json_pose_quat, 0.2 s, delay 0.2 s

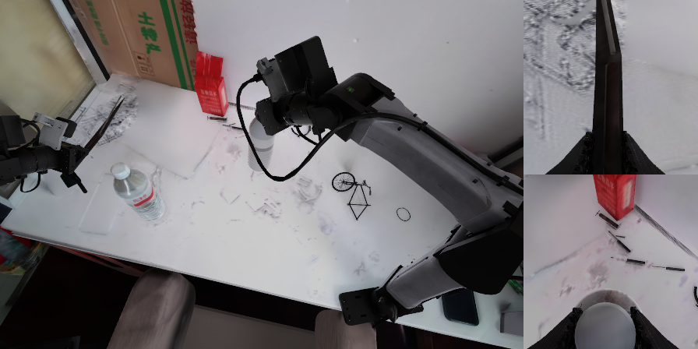R 412 -156 252, 63 31 -71, 44 -90 0, 32. L 485 330 68, 64 -32 -70, -44 -90 0, 20. Camera 23 -58 678, 47 -14 -87, -15 -99 7
{"right": {"position": [0.412, -0.156, 0.252], "rotation": [0.088, -0.901, -0.211, -0.369], "gripper": 0.032}, "left": {"position": [0.485, 0.330, 0.068], "rotation": [0.088, 0.898, -0.209, 0.376], "gripper": 0.020}}

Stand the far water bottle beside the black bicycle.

{"right": {"position": [0.421, -0.110, 0.238], "rotation": [0.103, -0.893, -0.239, -0.368], "gripper": 0.000}, "left": {"rotation": [0.087, 0.898, -0.209, 0.376], "gripper": 0.000}}
